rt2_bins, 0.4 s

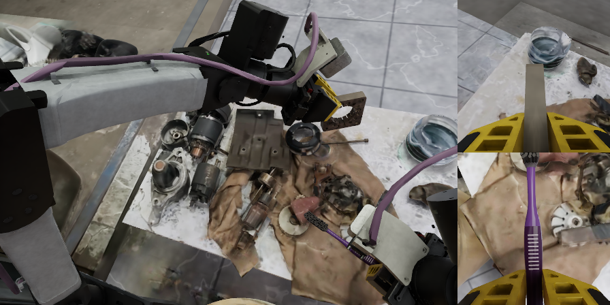R 199 -134 100, 19 39 -90, 92 -38 3, 11. L 432 -21 149, 30 -80 -52, -89 -43 16, 15. Camera 95 -23 561, 42 30 -86, 33 -93 -16

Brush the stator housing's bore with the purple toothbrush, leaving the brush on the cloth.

0 130 124 119 127 129 151 255 165 120 128 133 116 102 255
